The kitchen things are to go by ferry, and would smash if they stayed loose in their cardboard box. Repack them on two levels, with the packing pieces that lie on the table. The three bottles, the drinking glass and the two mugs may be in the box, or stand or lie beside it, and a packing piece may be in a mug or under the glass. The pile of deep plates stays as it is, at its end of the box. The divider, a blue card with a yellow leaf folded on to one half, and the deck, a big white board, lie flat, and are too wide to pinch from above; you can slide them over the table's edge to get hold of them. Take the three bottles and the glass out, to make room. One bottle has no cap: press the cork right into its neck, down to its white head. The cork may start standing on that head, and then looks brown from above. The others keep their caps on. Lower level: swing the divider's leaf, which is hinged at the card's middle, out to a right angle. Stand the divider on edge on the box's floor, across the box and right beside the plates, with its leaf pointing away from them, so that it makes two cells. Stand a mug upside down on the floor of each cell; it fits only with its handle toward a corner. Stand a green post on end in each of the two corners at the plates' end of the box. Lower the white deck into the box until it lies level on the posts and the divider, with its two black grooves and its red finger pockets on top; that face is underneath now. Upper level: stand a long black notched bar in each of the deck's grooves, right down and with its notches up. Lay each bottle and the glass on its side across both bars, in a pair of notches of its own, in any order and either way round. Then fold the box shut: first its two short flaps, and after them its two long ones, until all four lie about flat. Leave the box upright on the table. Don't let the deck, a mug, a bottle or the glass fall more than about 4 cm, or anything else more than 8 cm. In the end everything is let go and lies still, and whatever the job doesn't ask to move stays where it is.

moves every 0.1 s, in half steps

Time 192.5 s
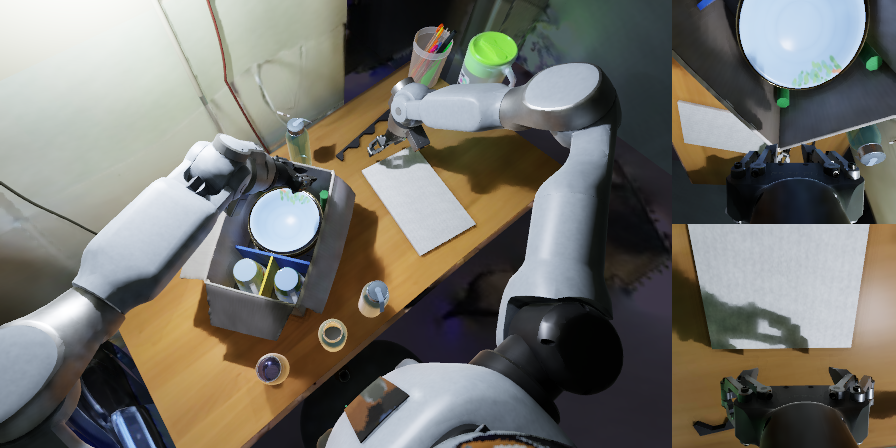C567 R534737411487596523414500450092e591607341 L482685357542579544428500569032e416602241

hold
hold
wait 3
R502516501
R503530499
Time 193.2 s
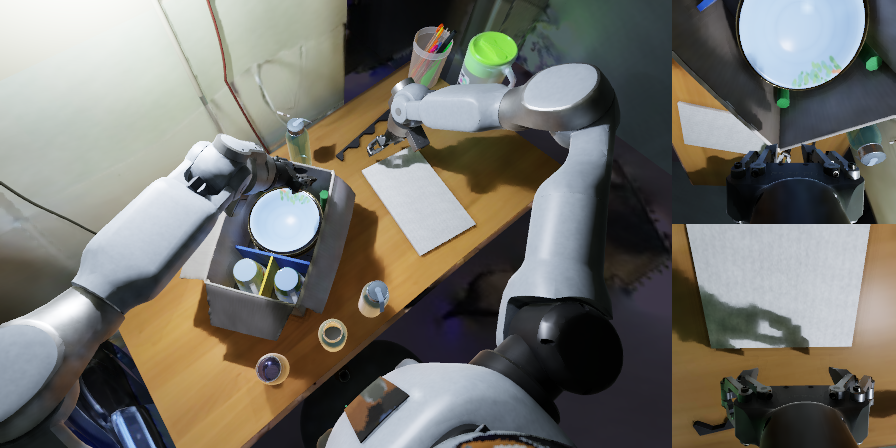C567 R533738411486596524413500450092e591607341 L482685357542579544428499569032e416602241

R505542496
R504542498e469512508
R511526483e486496503
R521510471500498496500
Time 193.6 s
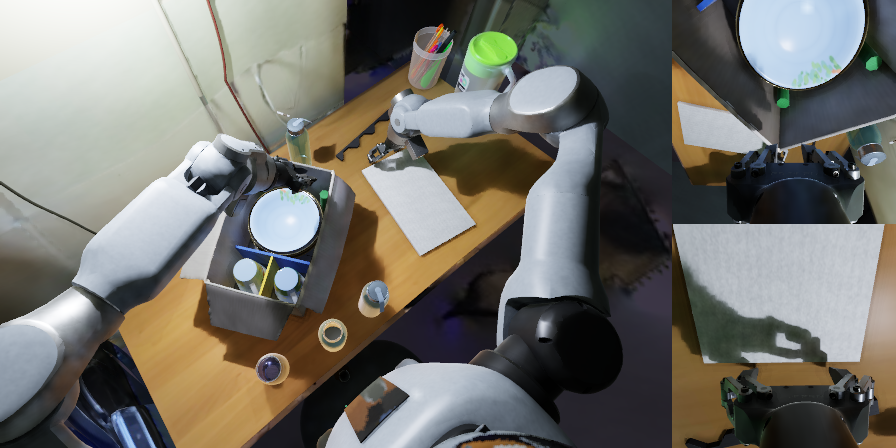C567 R535745409487596524414501450092e588609342 L482685357542579544428499569032e416602241

R519502462499496497500
R514500459498492499500
R517502459497492501500
R517502459499492502500
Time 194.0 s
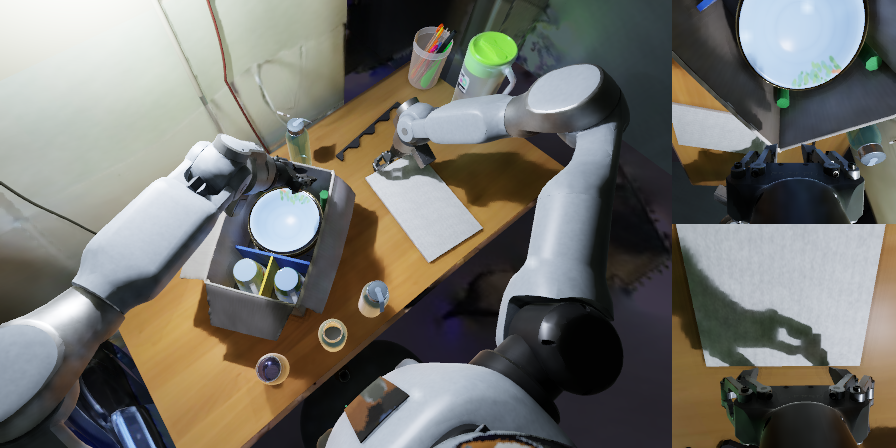C567 R538745402486596523416501445092e594607340 L482685357542579544428499569032e416602241

R517502459500492500500
R516502456498492499500
R514502459497492501500
R516502460499494502500e521486490
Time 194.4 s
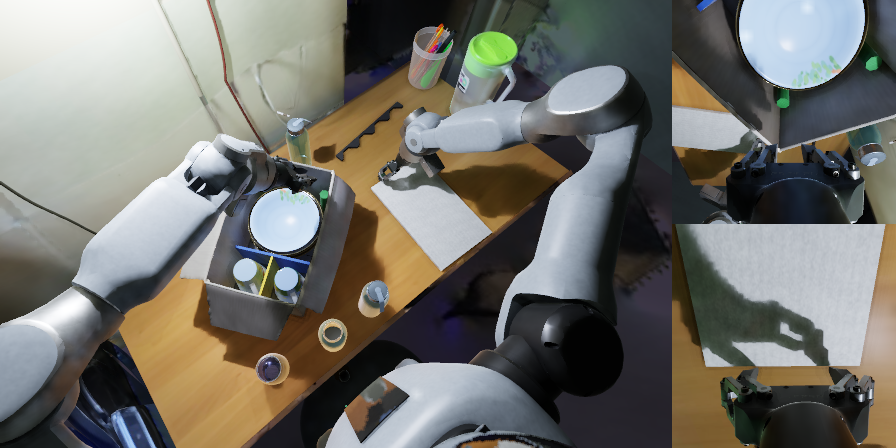C567 R541745394485596522419501441092e600605337 L482685357542579544428499569032e416602241

R517502459500494500500e522486488
R518502457498492499500
R520502461
R524502463
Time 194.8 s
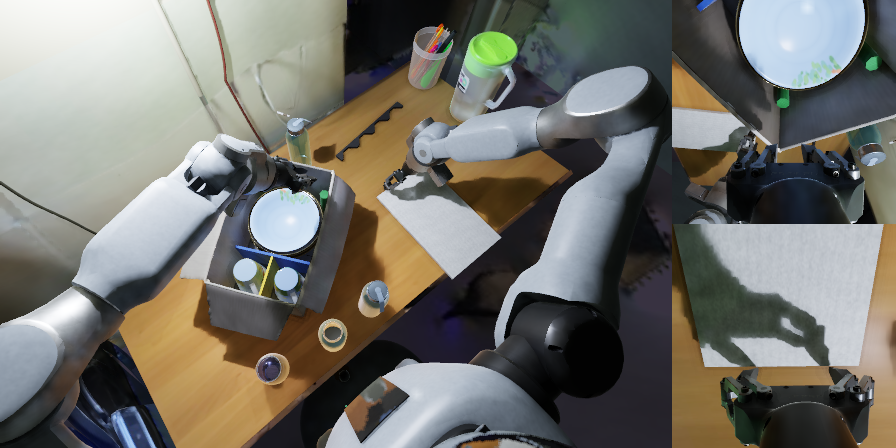C567 R545745387484596521422501438092e606604335 L482685357542579544428499569032e416602241

R525502464
R525502464
R516500475
R508500484
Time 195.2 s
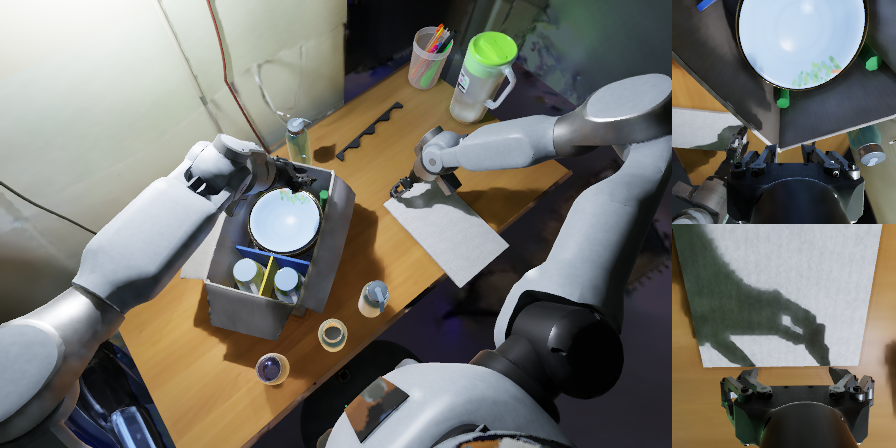C567 R549745381484596521422501438092e612604331 L482685357542579544428499569032e416602241

R497464505
R490432520
R486446522
R493482507
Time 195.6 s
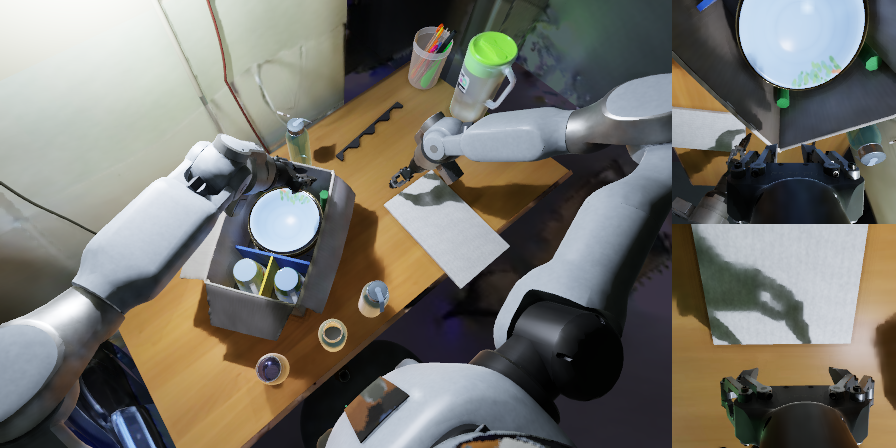C567 R547736384484596521422501438092e615601329 L482685357542579544428499569032e416602241

R502502497e494492501
Re493492503
hold
hold
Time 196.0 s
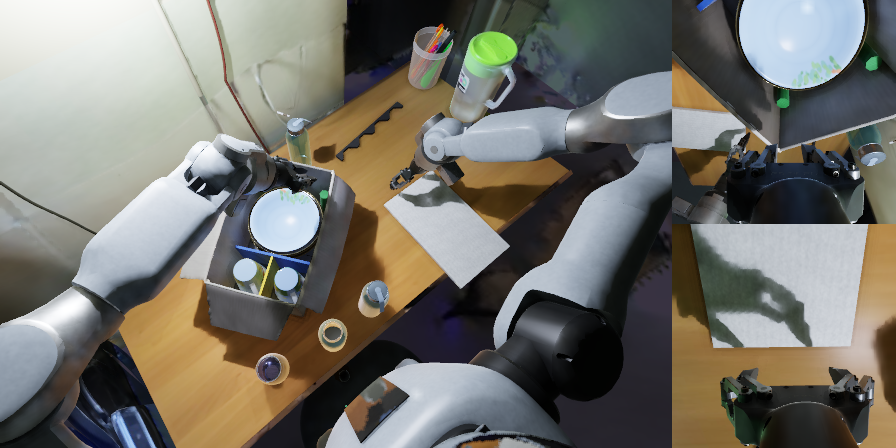C567 R548736383484597521422501438092e615601329 L482685357542579544428499569032e416601241

hold
R512496484502506508460 L473500490496498502500
R525492468504512517460 L444500481493498503500
R532498454501516520460 L427498477492498502500
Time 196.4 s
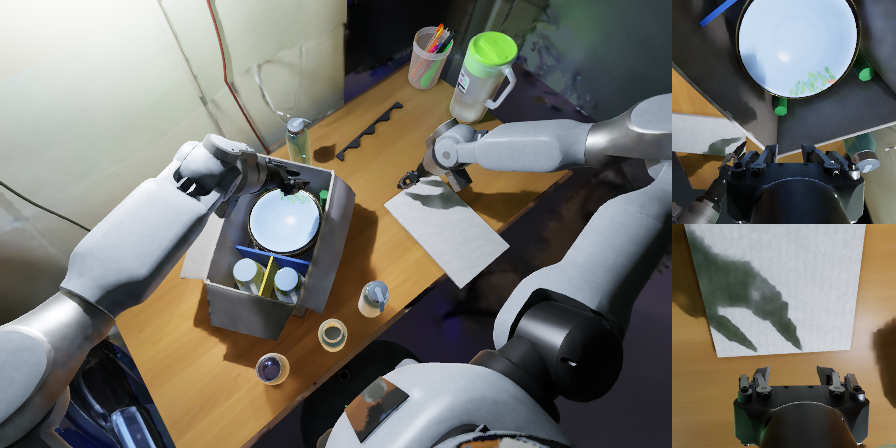C567 R552735380479595524419497442057e625608320 L476685354541581542428501569032e415599239

R526494452502516523474 L424500478492498502500e492468479
R522492455501516524486 L426500479492496502500e496464481
R510492454502518527494 L426498479492496502500
R518484464505518525500 L427498477493498503500
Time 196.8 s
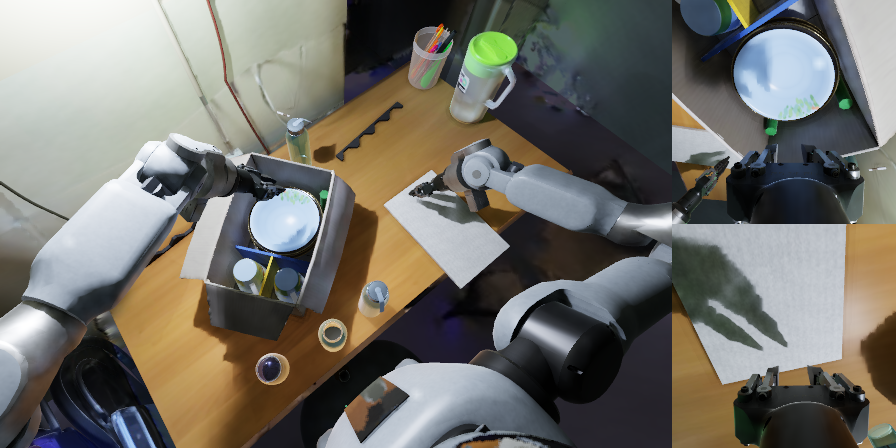C567 R556734372467590530414485451037e645636292 L462685348540584537427504568032e413594235

R530492457502518523500e536520399 L426496479493498503500
R534496455501518520500e531488415 L427494480493496503500
R537496457501514517500 L426492479e497474482
R536496454501514520500 L428490475497498501500e497472479
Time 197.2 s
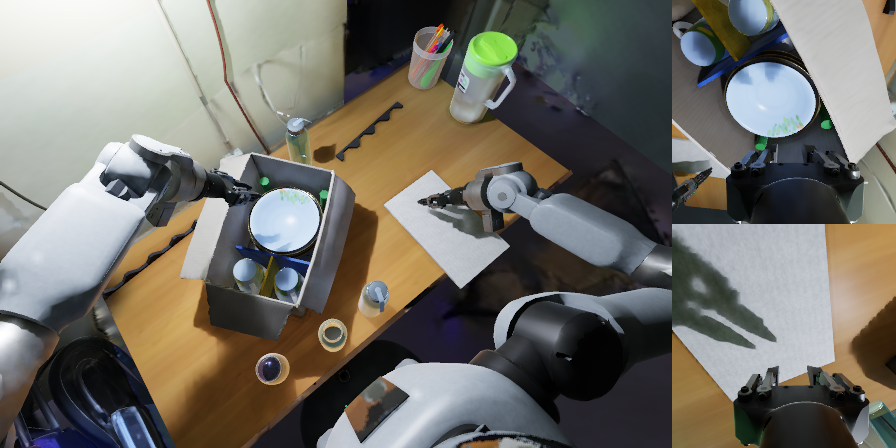C567 R562732364457583535413472460037e651639273 L449684344538586534426506567032e412590230

R536494459503516521500e519476415 L426490474494498501500
R536496454501516520500e517458425 L429484478499498502500
R542498453501514517500 L429476478
R544498454501514520500 L432476476503500499500
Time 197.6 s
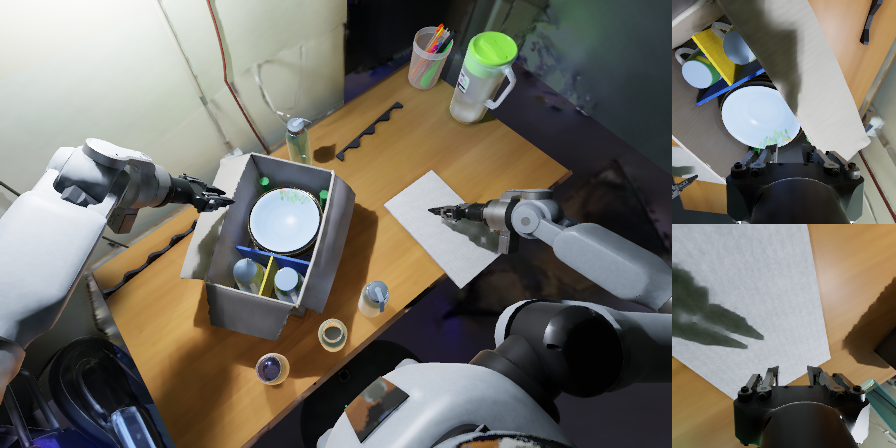C567 R568730356448575542415459468037e653635256 L435680338538586534426506567032e410588225

R542496456500512522500 L437472476507500497500
R544498457501512520500e495478426 L439466473509500496500
R546498461501514520500e494476432 L439464473511502498500
R545500455501512520500 L445462474511502498500
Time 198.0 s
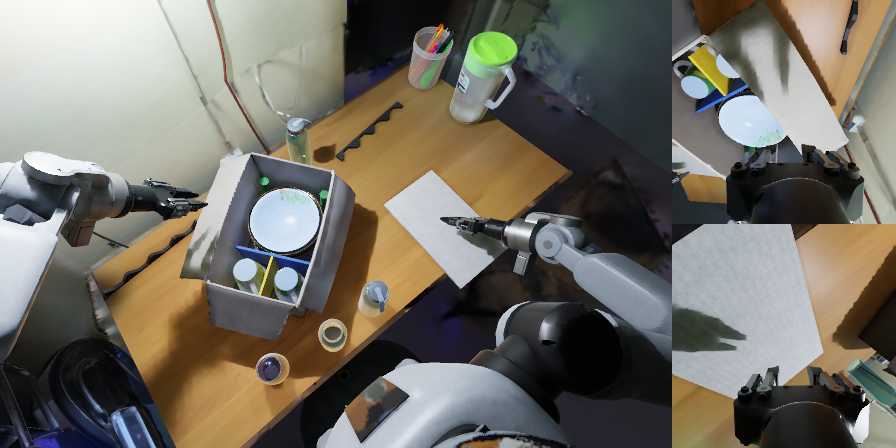C567 R575727348440564548421445474037e652632240 L423673333540583539427503569032e406587216

R548500455501512520500 L446462473511502498500
R547502456500512522500 L443460473511502498500
R552502452501512524500 L465478485506500499500
R558502447502512527500 L486494496
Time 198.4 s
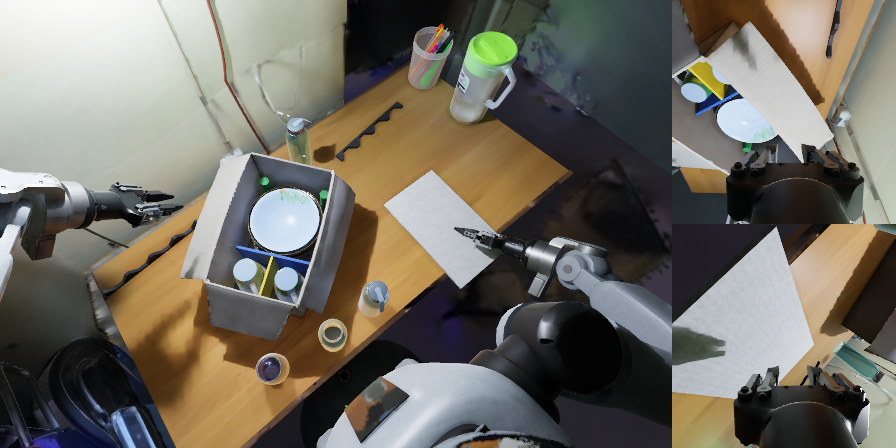C567 R582725339432550554431431477037e649631228 L414667329541580544428500569032e404587209

R547506459500510519500
R547506459500512519500e490492475
R549496453503512528500e488498474
R546510458500508519500
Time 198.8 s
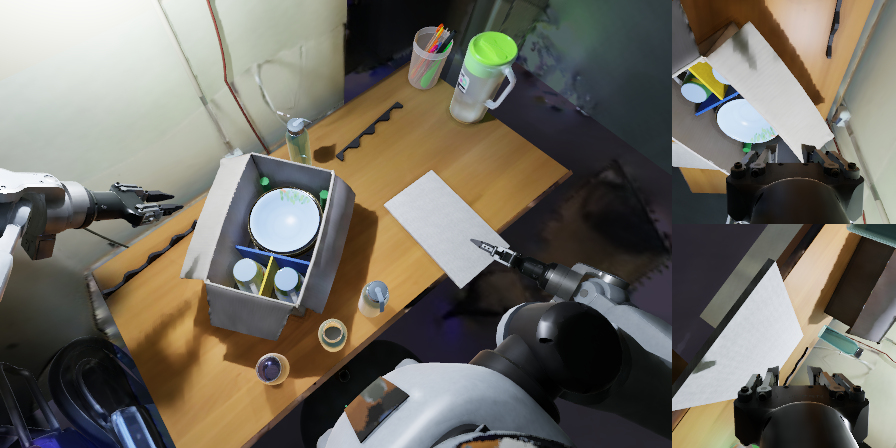C567 R591724331428537559443420480037e647631222 L414668329541580544428499569032e404587209

R546512461500510519500
R546502458502512530500
R540512466498510518500
R534518472497510519500
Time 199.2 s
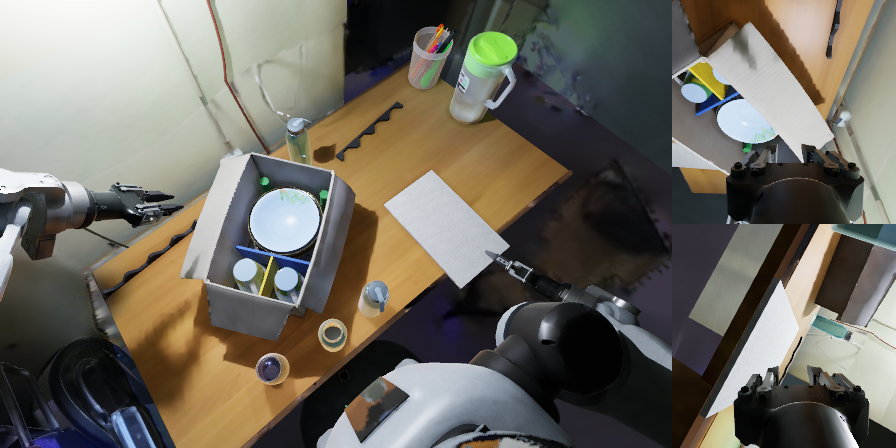C567 R598724324427524564456412482037e644635218 L414668329541580544428500569032e404587209

R534512465498512532500
R543536459493518533500
R539544465491518532500
R524548477491516530500
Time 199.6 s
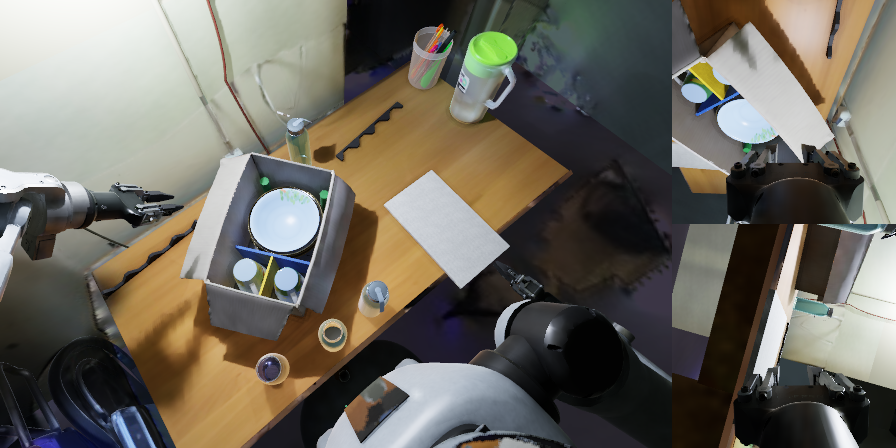C567 R604729318430509571477403489037e640645217 L414668329541580544428500569032e404587209

R517550485489512524500
R509540489492510521500
R506524494495506508500
R504520493496504507500
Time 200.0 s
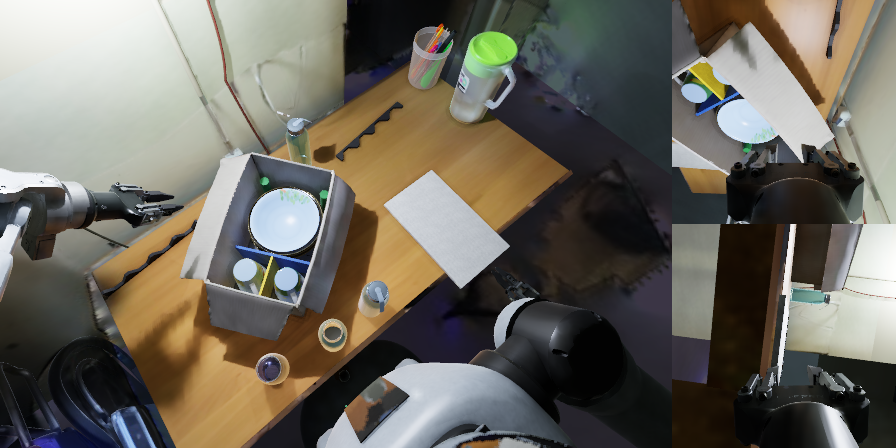C567 R606735316434504575488401495037e638653218 L414668329541580544428500569032e404587209

R506520494495506511500
R505522496495506511500
R503518495495504508500
R503514495496504507500
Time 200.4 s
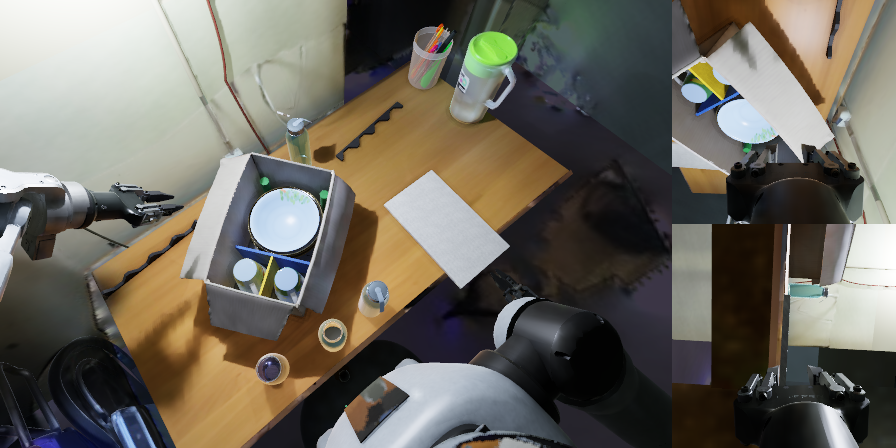C567 R607739315436502577494400498037e636656219 L414668329541580544428500569032e404587209

R502512497497504505500
R502512497497504505500
R502512497498502506500
R503512495498502506500
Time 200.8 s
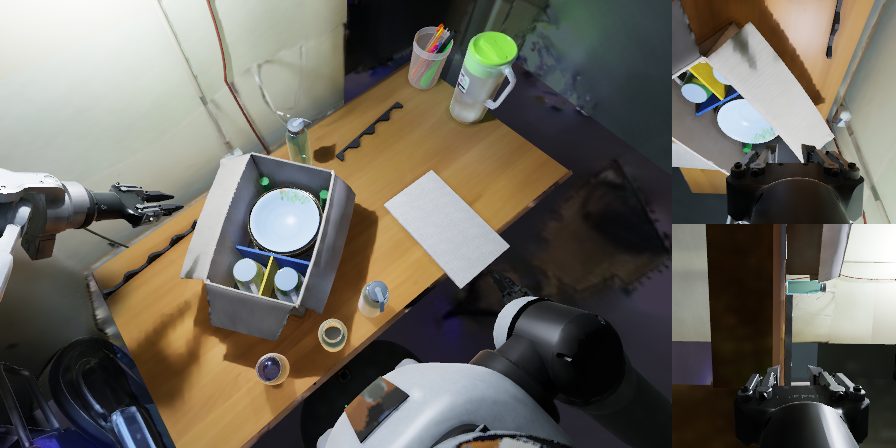C567 R607741315438500578498400499037e635659220 L414668329541580544428500569032e404587209

R502508497
hold
hold
hold
R483502520
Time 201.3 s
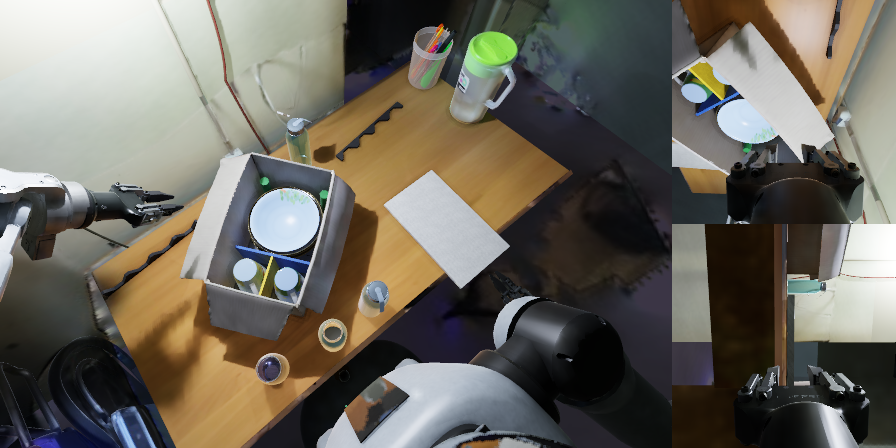C567 R607742315438501578499400500037e634660220 L414668329541580544428500569032e404587209

R472502537
R466494542501498503500
R481494526
R486496522
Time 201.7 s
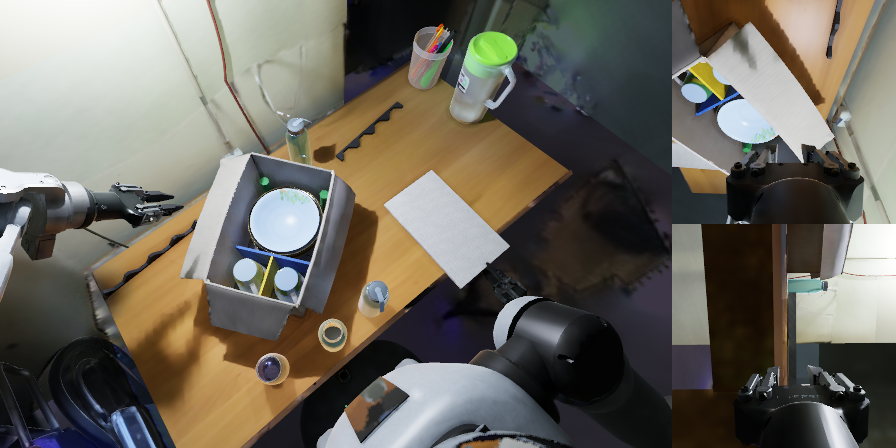C567 R602742321438501578500400501037e634661221 L414668329541580544428500569032e404587209

R486500522
R483496523
R485496519
R489496517
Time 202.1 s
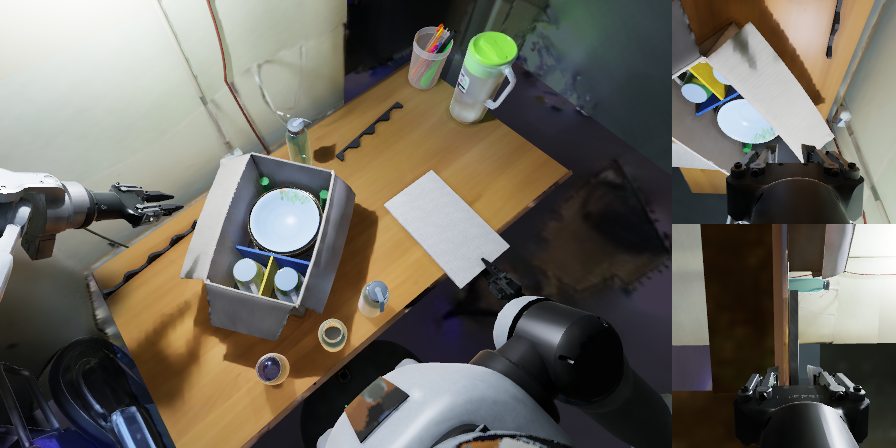C567 R599742325438501578500400501037e634662222 L414668329541580544428500569032e404587209

R491496513
R492498512
R494498513
R494498513
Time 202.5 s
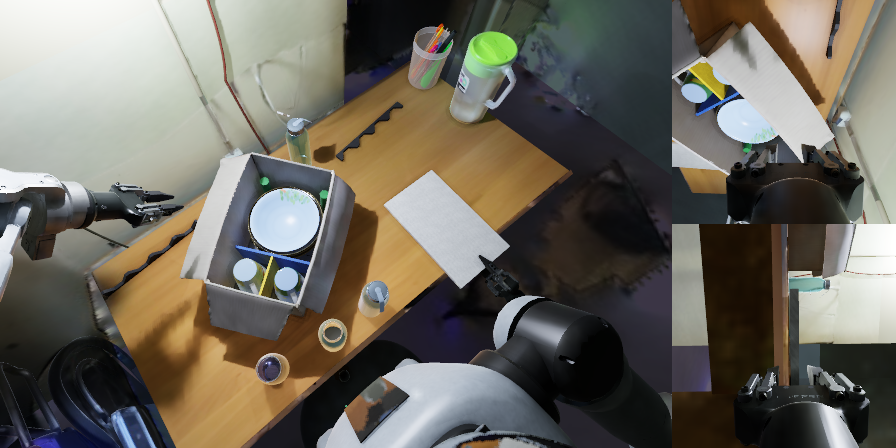C567 R598742326438501578500400501037e633663222 L414668329541580544428500569032e404587209

R492498512
R495498508
R498496506
R501498503
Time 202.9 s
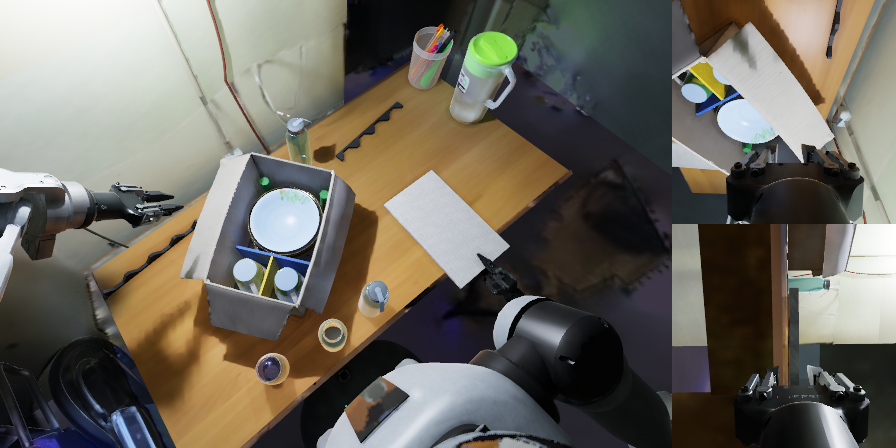C567 R597742327437501578500400501037e633663222 L414668329541580544428500569032e404587209

hold
hold
R501498503500500500464
R501498503500500500464
R502500501501500498476
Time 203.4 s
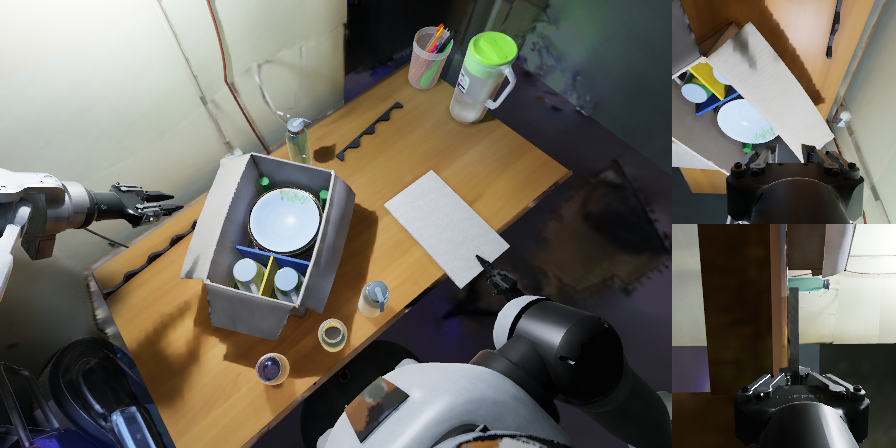C567 R597742328438500578500400501010e634662222 L414668329541580544428500569032e404587209

R502500501501500498492
R502500501500500500492
R502500501500500500491
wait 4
R504454498
R507410493
R509384487
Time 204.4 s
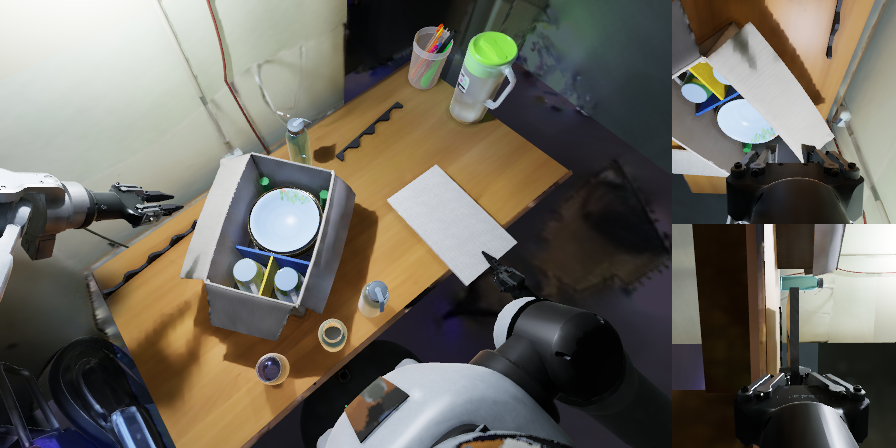C567 R599731327438501578499400501010e636655218 L414668329541580544428500569032e404587209

R502384485
R498428492e520434484
R496474495e513472501
R495498497
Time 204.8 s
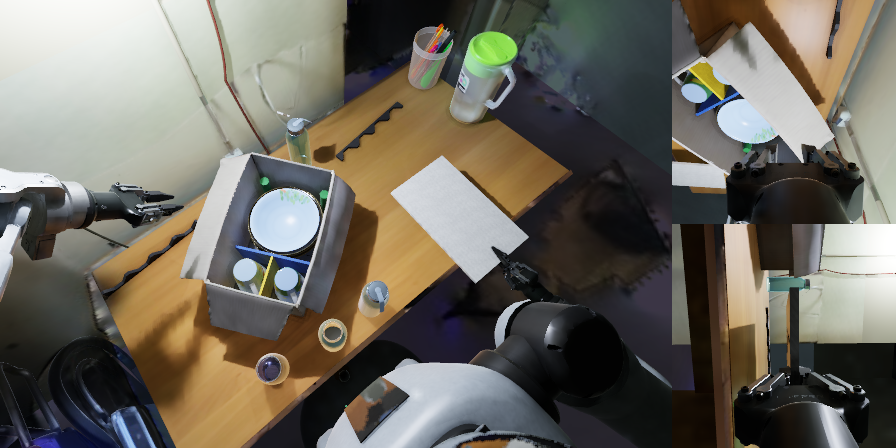C567 R599719326438501578500400501010e639644214 L414668329541580544428500569032e404587209

R498498496
hold
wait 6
R480478509490498505491 L521498501507502500512
R461456516482496510491 L541494503513504501512
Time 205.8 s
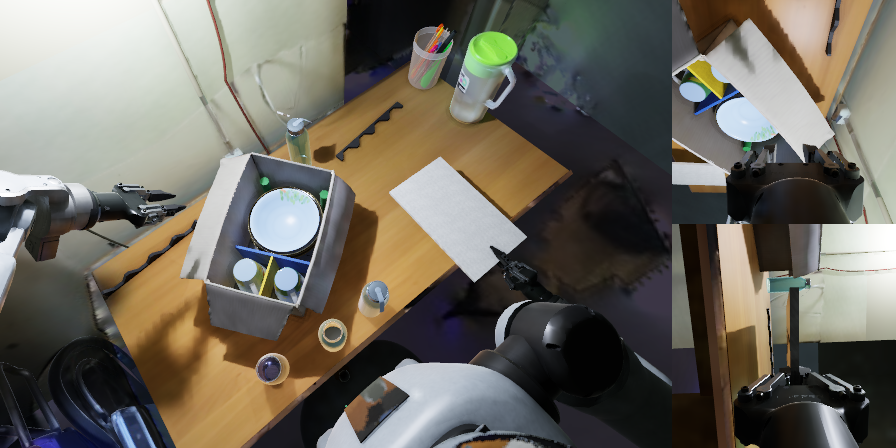C567 R597717327438504578502400506010e640641214 L416668330541579546428497569038e404587207

R449440520481492514491 L554492501513506501508
R466460512489494510491e524454522 L538494503509506501500
R466462512488494507491e528446530 L538494503509506501500
R458458514479494510491 L542492505512504503500
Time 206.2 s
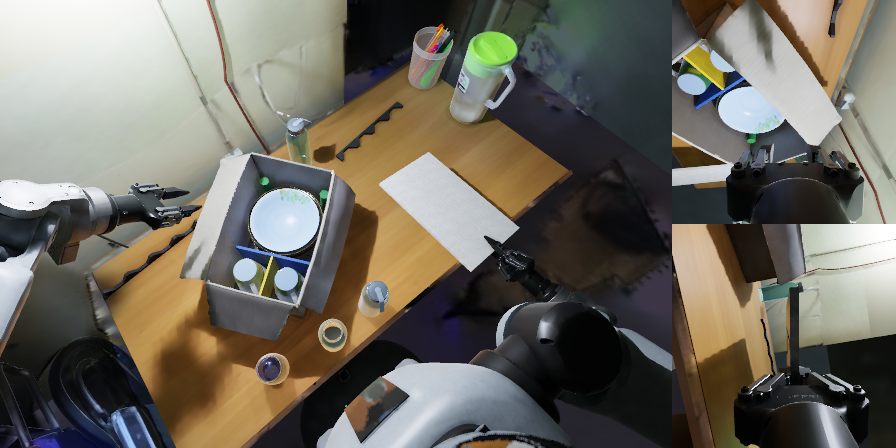C567 R590709330435508576509402518010e645630218 L425666331542576551431491571043e403587203

R448444514480492513491 L554492504515506502500
R447442516480492513491 L558492502515508502500
R449444517477492514491e524430544 L558492502513508501500
R450446515480492513491e521436545 L554490504513508501500
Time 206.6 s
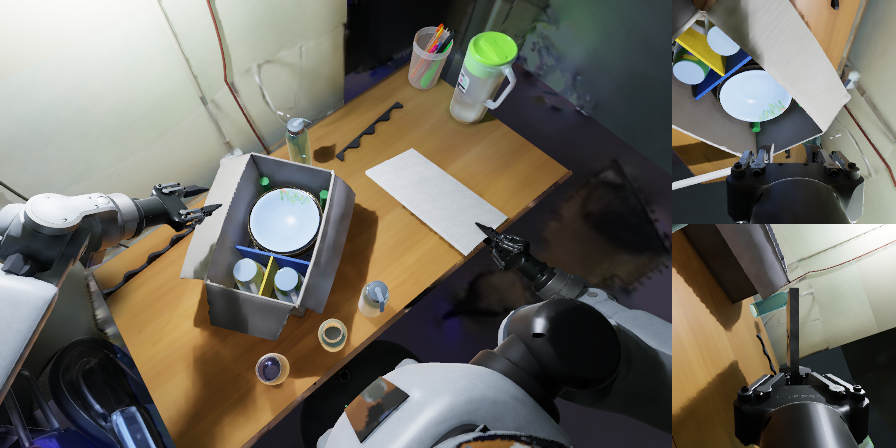C567 R582699334432512572518407532010e648619223 L434665331543571555434483573043e402587200

R448450512478490512491 L553490503515506502500e493516486
R448446514477492514491 L556492502515506502500e491518485
R451448514481492511491e503468514 L557496501513506501500
R450450511480490513491e498478503 L558494502513506501500
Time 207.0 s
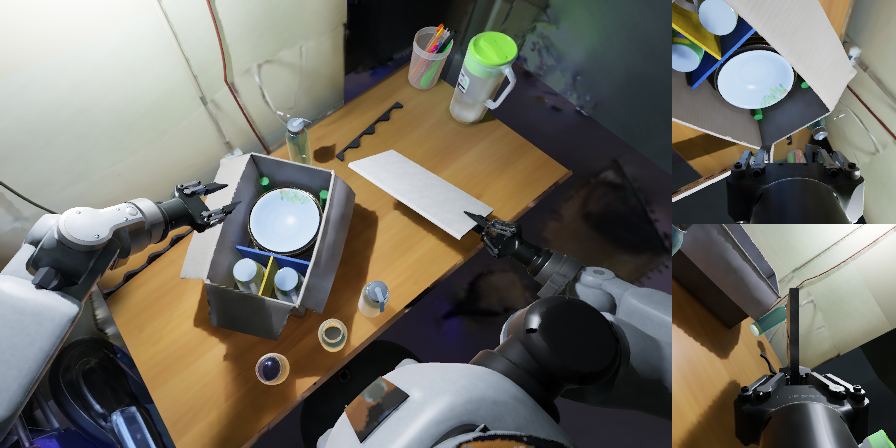C567 R571689337427518566525417550010e650608230 L446663333543566562437473573043e401590198

R453442518479494515491 L558492502513506501500
R454448516482492513491 L554494501512506500500
R450452511481490511491e502480515 L553494503510502499500
R451450514478492512491e500488507 L554494504510500499500
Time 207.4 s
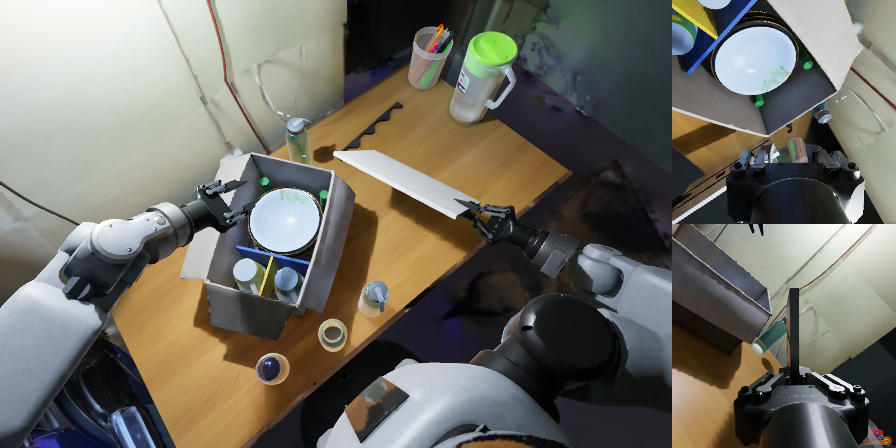C567 R562679341423521560531430564010e651602235 L456661334544560566439466572043e400591198

R456442517482494513491 L555496500508500498500
R455448514481492511491 L555496500504496498500
R453448515480492513491e505510508 L558496502502492497500
R455448514482492513491e506518506 L557494501502492497500e499514513
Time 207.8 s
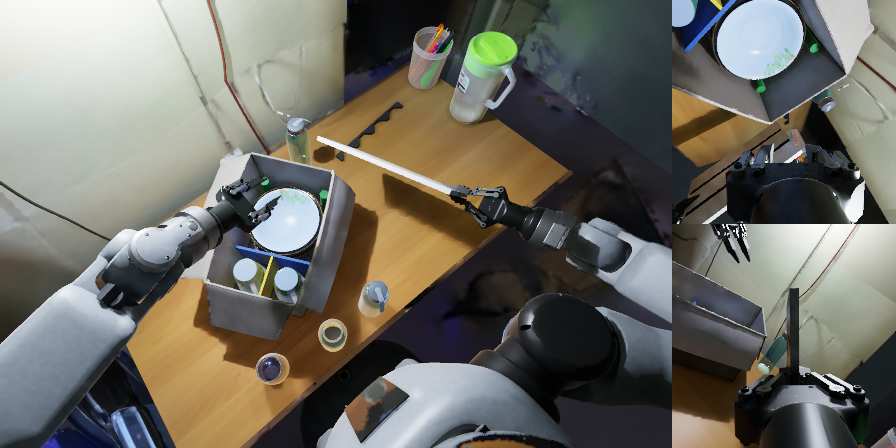C567 R555670343419523554534443575010e651600237 L466660335542557570436464568043e401591200

R454444516482492513491 L543498496499490494500e497514512
R452442519481492514491 L534496498495486492500
R454450513482492513491e508532517 L529498499493486496500
R455450514481492511491e510550514 L523500498492488495500
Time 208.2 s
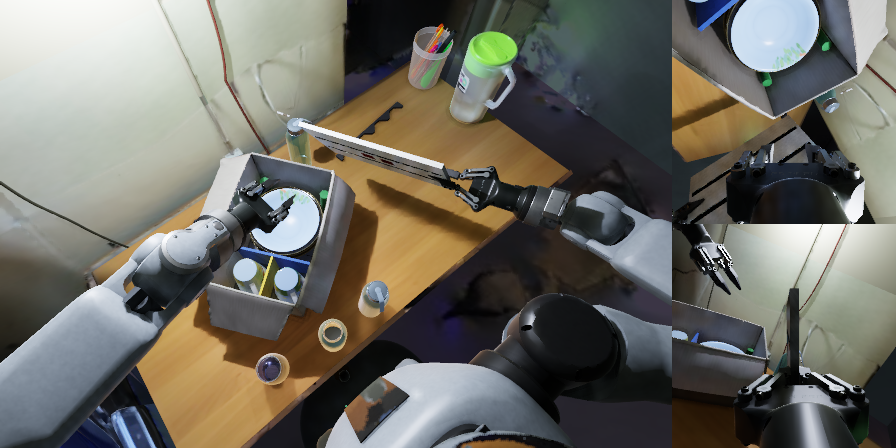C567 R545660347414523546535462585010e653603242 L473660334537558572427470562043e401592203

R450438518480494516491 L514500500490486494500
R456446517484494514491 L511498502492486495500
R454452513478492512491e510552537 L512498500492486495500
R448450514470492514491e509568546 L507500500488482492500
